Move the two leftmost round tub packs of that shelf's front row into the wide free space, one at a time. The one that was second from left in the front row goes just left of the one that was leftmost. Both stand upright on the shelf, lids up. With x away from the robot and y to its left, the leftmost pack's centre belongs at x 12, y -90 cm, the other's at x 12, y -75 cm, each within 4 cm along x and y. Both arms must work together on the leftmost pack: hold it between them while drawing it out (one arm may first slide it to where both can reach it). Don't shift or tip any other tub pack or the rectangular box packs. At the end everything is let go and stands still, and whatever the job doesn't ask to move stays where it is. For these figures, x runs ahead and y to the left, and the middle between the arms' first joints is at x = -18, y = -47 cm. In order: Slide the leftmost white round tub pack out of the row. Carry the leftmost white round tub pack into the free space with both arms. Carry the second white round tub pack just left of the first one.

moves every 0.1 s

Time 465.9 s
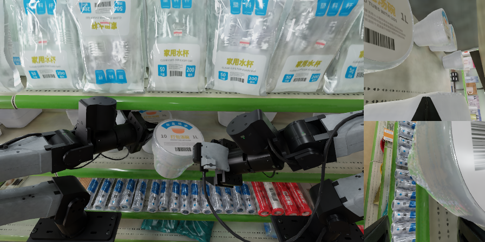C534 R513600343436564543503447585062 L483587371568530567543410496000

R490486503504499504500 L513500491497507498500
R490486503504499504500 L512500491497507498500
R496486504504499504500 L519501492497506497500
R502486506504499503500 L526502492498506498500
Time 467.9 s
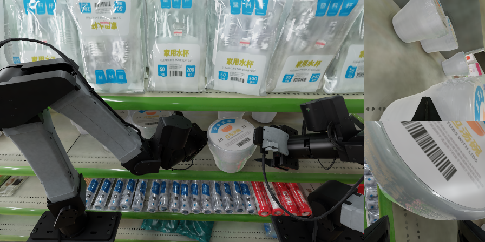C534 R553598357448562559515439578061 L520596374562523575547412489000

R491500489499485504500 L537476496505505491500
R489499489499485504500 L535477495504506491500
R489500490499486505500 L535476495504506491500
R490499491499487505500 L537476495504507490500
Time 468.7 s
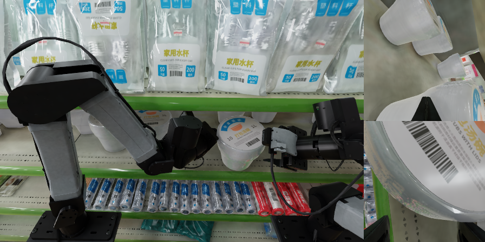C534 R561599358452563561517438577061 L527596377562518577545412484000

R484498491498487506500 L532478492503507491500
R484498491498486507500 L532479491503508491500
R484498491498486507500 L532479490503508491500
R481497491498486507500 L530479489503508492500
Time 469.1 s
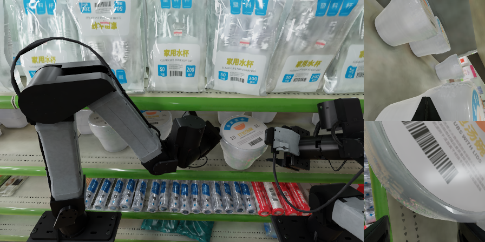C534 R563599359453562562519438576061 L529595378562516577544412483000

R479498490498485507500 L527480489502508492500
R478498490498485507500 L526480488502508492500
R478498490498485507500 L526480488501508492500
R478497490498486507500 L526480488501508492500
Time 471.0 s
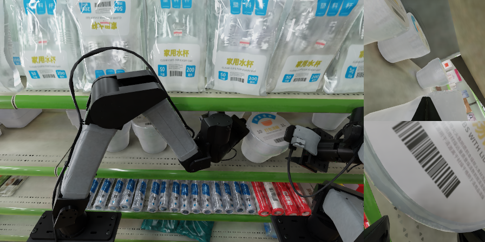C534 R582604363467563570537440571061 L551591386564501577535411472000

R501485510512491512500 L564499485505517496500
R505483514514492512500 L566500485505516496500
R507480517515492511500 L566499484505515496500
R508478518514493511500 L565500482504515497500
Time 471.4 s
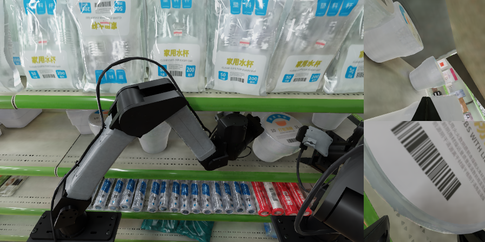C534 R592607365473563573546442567061 L564592390565497576533411468000

R508475519514493510500 L563499480504515497500
R510473521514493510500 L563498478504516497500
R510474522514494510500 L562501476503516498500
R511476523513494510500 L561504473502517499500
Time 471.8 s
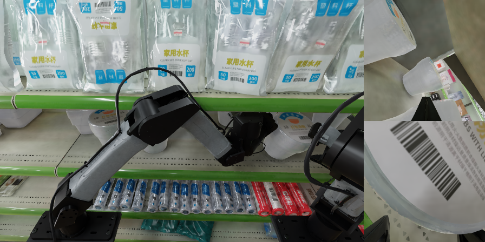C534 R604608367476563574555446564061 L578592395565494575531411466000

R511478522512494511500 L559506472501517499500
R512479522512494511500 L559507471501518499500
R512482522512494510500 L557509470500518500500
R512483522511494509500 L555511470500519500500
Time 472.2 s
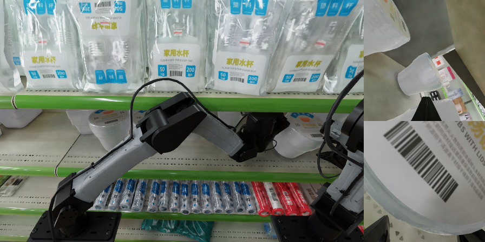C534 R612608370477563574561450562061 L587592398567494574531412465000

R511485522510494510500 L553513470499519500500
R511487521509494510500 L551516469499519501500
R510489520509494509500 L549518468498519501500
R509491519508495508500 L546521467498518501500
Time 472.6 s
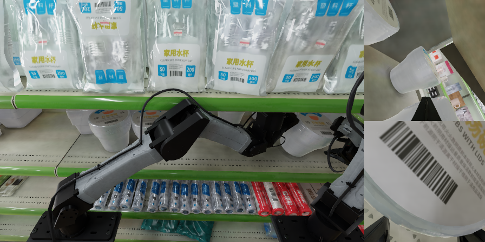C534 R621608372475563574565454561061 L597591400571495570530412463000

R501491517509494507500 L537522466498516501500
R499492515508494507500 L534527466497516502500
R498493514507494507500 L533532466496515503500
R498493514507495507500 L531534466496515503500
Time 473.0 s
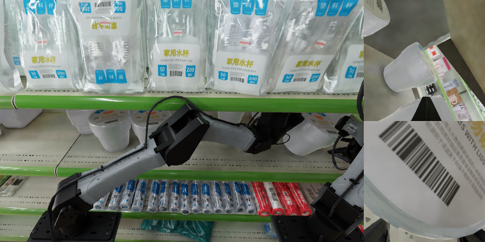C534 R625609374475563574567456560061 L602590400574495567528412463000

R496494513507495507500 L529538467497514504500
R495494513507495507500 L528541467496514505500
R495495513506495507500 L527544467496513506500
R494494512506495506500 L525545466496513506500
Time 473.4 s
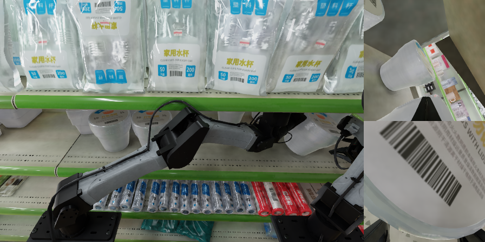C534 R627609374474563574567457560061 L604589401575495566527411463000

R494494512506495506500 L524546466496512506500
R494494511506495506500 L524548467496512506500
R494495511506495506500 L524549467496512506500
R494495511506495506500 L523551467496512507500
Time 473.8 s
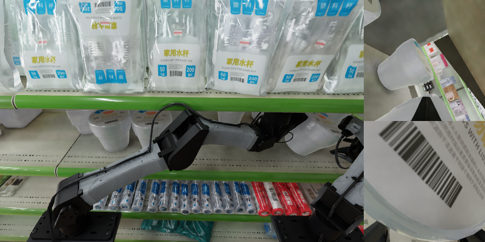C534 R628610374474563573568458560061 L606589401576495564526411462000

R493495511506495506500 L522551467496511507500
R492494511506495506500 L521551467496511507500
R491494511506495506500 L520552467496511507500
R490494510506495506500 L520552468496510507500
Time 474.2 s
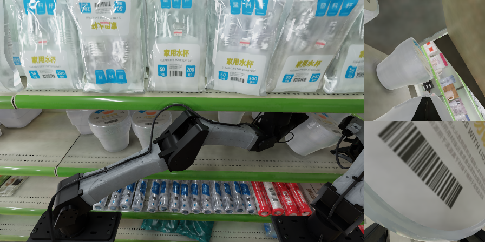C534 R628610375474563573568458560061 L606589401577495564526411462000

R490494510506495506500 L520552468496510507500
R491494510506495506500 L520552468496510507500
R490494510506495506500 L519551468496510507500
R490494511506495506500 L519552467496510507500
R491489510506495506500 L519552468496510507500
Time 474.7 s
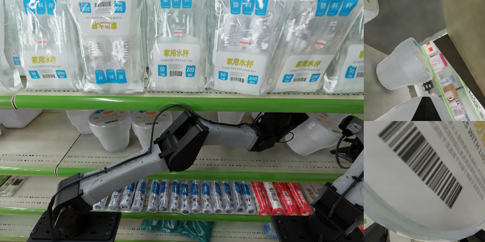C534 R628610374474563573568459560061 L606589401577495564526411462000

R491485510506495506500 L519552469496510507500
R491481510507495505500 L518551469496510507500
R492478511508494504500 L518550470496510507500
R492475512508494504500 L517551471496510507500
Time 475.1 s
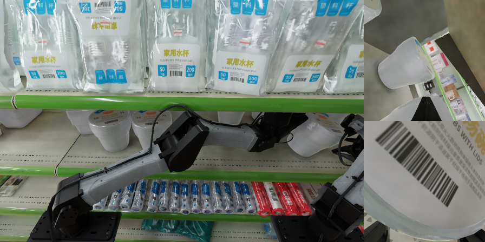C534 R628608374473564572570462561061 L606590401577496564526411462000

R492472512509494502500 L517552472496510507500
R492476513510494502500 L517549471496511506500
R491480513511494502500 L516549471497511505500
R490483514511494503500 L515547472497510505500
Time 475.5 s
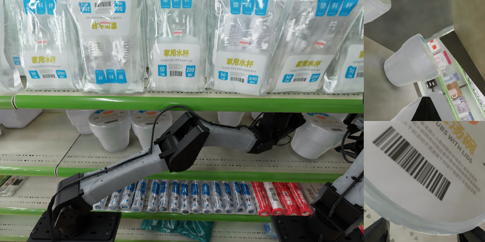C534 R629606373474565571569461561061 L606594401577497564528411463000

R489485513511494504500 L515546473497510505500
R489489512510494504500 L515548473497510505500
R490492512510494504500 L515549474497510505500
R490495511510494504500 L514551474497509505500
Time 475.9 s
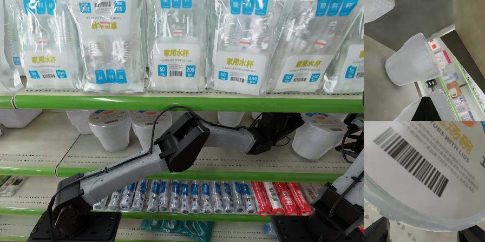C534 R630605374474564572569460560061 L606596402578497563527411463000

R489496511509494505500 L514549474497509505500
R488496510508494506500 L514544473497509505500
R487498509507495507500 L514538473497509504500
R487498509506495507500 L514536473497508503500
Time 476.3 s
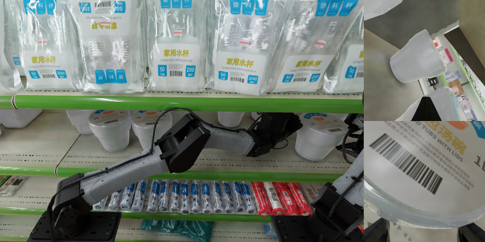C534 R630605374474563573568458560061 L606599402578498563528412463000

R487498509506495507500 L514535473497508503500
R487498509506495507500 L514536474497508503500
R487498509506495507500 L514535474497508503500
R487498509506495507500 L514535473497508503500
R487498509506495507500 L514535474497508503500
R489499508505496506500 L511531478498507503500
R491500506504497504500 L509527482498506502500
R494501504503497503500 L506522487499504502500
R495502502502498503500 L504518492499502501500
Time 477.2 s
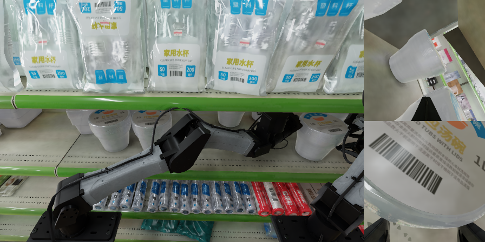C534 R630605374475563573568457560061 L606599402578498562527411462000

R498503499501499502500 L499515496
R500504496500500502500 L495511500500500501500
R502504489498504506500 L488510497
R503505482497507511500 L481499495
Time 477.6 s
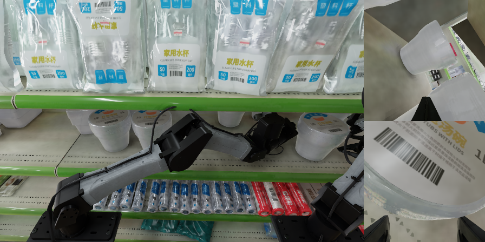C534 R631605371475563573571460558061 L603607400580502560530412463000

R507506476496511515500 L475485491501498497500
R510506474495513517500 L474475487501497495500
R512506475496513518500 L472475485501497495500
R514505476496513516500 L471480484500496496500
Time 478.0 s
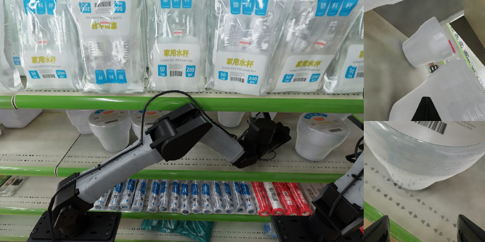C534 R632606361475563573585479547061 L595606393581502559529412462000

R507501486502509504500 L465482486498493498500
R498499494506506492500 L461484487495490499500
R491498500507503490500 L467484490495490497500
R485495501508502490500 L466483491495489496500
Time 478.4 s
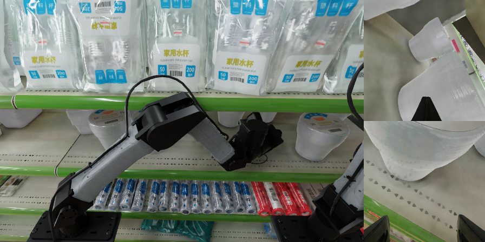C534 R632605358486562577586468541061 L585605387579507560533412466000

R485495501509502490500 L461486492494488497500
R485496501509502493500 L462488495494488497500
R485494502510501492500 L461485495493488496500
R485493503510500491500 L458485494493488496500
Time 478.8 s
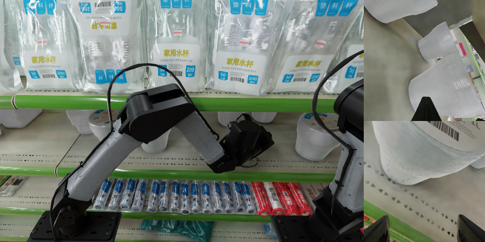C534 R628603358498557582580452536061 L573604383576513564538412473000

R485492503509500491500 L461487495493488496500
R485490504509499491500 L460488495493489497500
R483490504509498491500 L456491495493489498500
R483490504508497491500 L454493495493489498500
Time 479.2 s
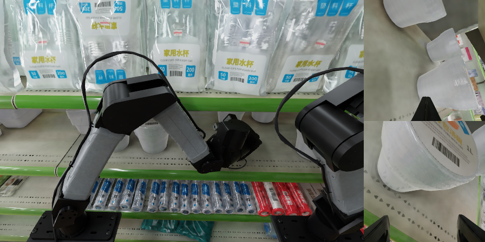C534 R624600358506552586571438533061 L563603380572518567541411480000

R482489505508496491500 L454492496493488498500
R482490507507494491500 L454493496493488498500
R480490508506493491500 L452492496493488498500
R485494507505494496500 L466492499495490497500
